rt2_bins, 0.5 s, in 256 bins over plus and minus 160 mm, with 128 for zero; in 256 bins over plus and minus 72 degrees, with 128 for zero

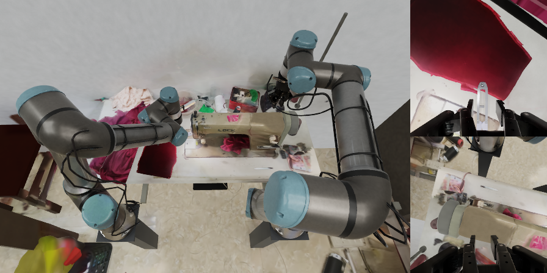R 410 -319 321, 0 0 -100, -25 97 0, 30. L 443 130 44, 1 -2 -100, 93 37 0, 41. Camera -200 -9 1072, 52 0 -86, -1 -100 0

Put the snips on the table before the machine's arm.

0 128 128 128 128 128 128 167 128 126 114 128 128 127 156
